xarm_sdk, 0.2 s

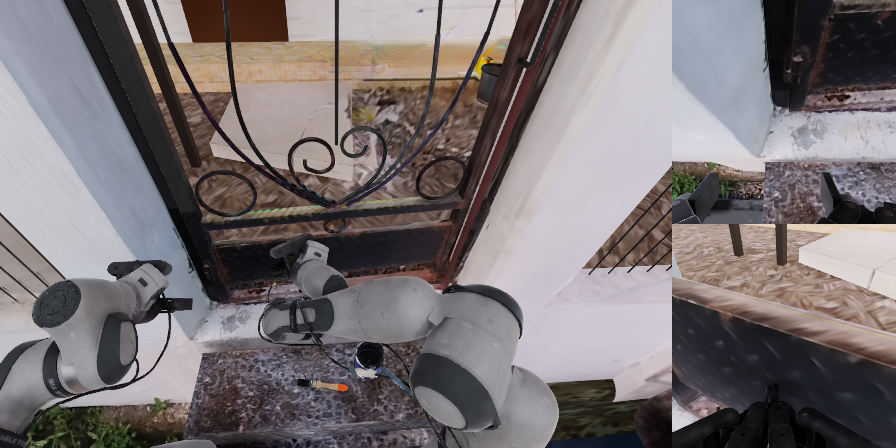R 542 95 337, 72 44 -54, 52 -86 -1, 0. L 351 365 404, 49 0 -87, 0 -100 0, 89. Camera -83 -32 1122, 70 -5 -71, -6 -100 0
right.set_servo_cartesian([542.2, 95.0, 336.8, -178.6, -57.4, 29.8])
right.set_gripper_position(0)
left.set_servo_cartesian([350.7, 364.9, 404.1, 179.8, -29.4, 0.0])
left.set_gripper_position(850)

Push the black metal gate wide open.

right.set_servo_cartesian([578.0, 93.4, 336.7, -179.7, -57.6, 31.6])
